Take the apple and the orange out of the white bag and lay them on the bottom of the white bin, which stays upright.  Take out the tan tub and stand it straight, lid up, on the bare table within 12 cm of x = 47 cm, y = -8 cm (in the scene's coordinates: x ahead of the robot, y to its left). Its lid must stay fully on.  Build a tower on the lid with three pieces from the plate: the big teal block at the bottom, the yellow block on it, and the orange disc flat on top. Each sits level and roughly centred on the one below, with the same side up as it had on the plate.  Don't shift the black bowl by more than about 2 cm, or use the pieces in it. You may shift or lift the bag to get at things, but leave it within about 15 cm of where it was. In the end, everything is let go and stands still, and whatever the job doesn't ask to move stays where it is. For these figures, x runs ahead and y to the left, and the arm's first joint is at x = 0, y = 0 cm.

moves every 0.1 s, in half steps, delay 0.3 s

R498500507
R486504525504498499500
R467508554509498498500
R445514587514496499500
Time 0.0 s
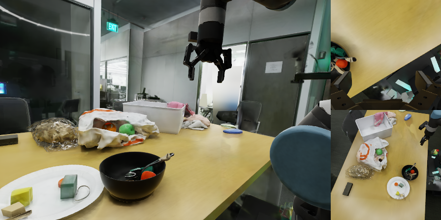C507 R531496377499600498599501517085

R420524621522496499500
R395536651527494500500
R369550673531494502500
R347566687536494501500
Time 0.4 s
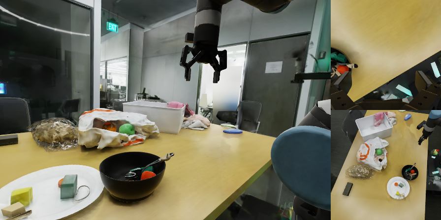C507 R528497383500600501598500517085

R327582694538494504500
R362570646530494503500
R351582642531494505500
R343596635532494506500
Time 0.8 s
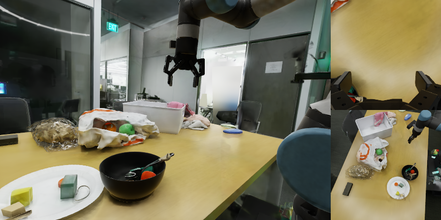C507 R514502403499599513598498520085

R326616635536496508500
R316632628537496510500
R355608594529498509500
R361614577529498509500
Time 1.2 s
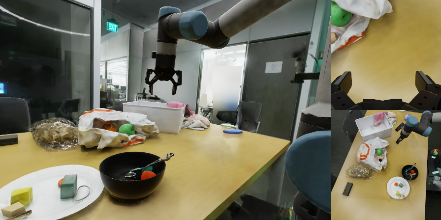C507 R493513424496596529598497522085

R369614561526498508500
R373618554526498508500
R380616543524498509500
R401602531520498507500
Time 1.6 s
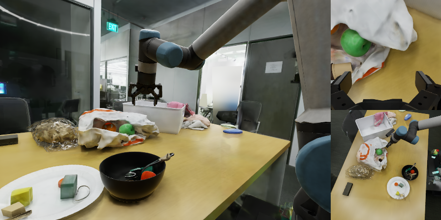C507 R475526436492591541597498523085

R425580520515498507500
R453554510509498506500
R472534503
R486520501
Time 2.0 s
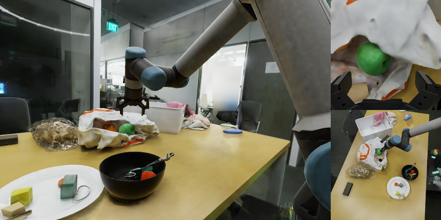C507 R462538441489587549597499523085

R493512498
R496508498
R498506497
R499504498
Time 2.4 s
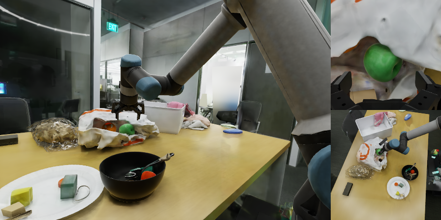C507 R458543443487585552597500524085

hold
hold
hold
hold
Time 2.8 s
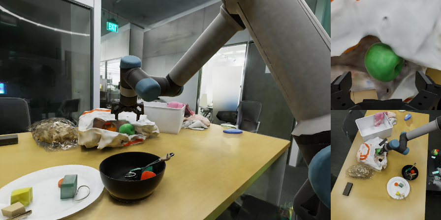C507 R457543442487585552597501524085

R499508506
R498518511
R497528517
R497536522
R496540525
R496542528
R496542528
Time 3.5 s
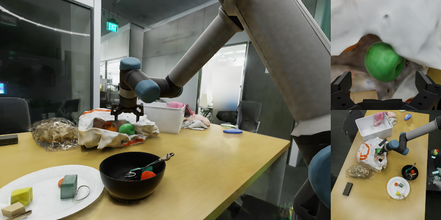C507 R457545443487585551597500524085

R497538527
R497536527
R497534527
R499532526
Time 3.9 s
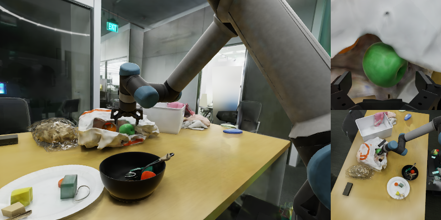C507 R456551446487585551597501524085

R498530524
R499528523
R498526521
R500524520
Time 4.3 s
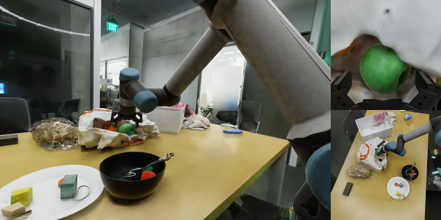C507 R456555448487585551597501524085

R501520519
R500518517
R502516516
R501516514
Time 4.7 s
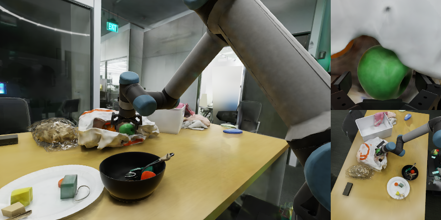C507 R455558450487585551597501524085

R501514514
R502512513
R501510512
R501510512
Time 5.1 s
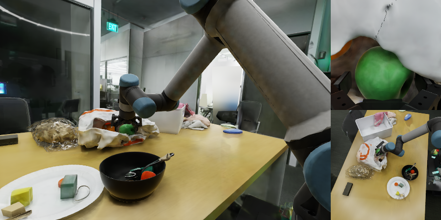C507 R455560451487585551597501524085

R501508512
R503508510
R503508510
R503508510
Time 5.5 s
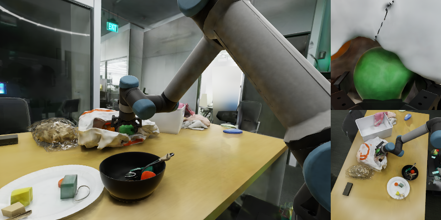C507 R455561452487585551597501524085

R503506510
R502506509
R502506509
R502506509
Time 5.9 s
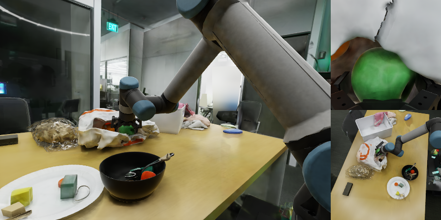C507 R454562453487585551597501524085

R503506510
R503506510
R503504510
R503504508
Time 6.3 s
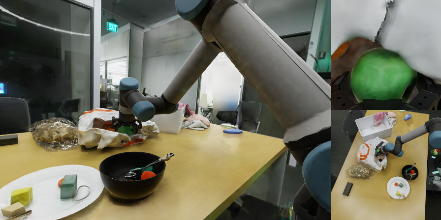C507 R454563453487585551597501524085

R503504508
R502502506
R502502506
R502500506
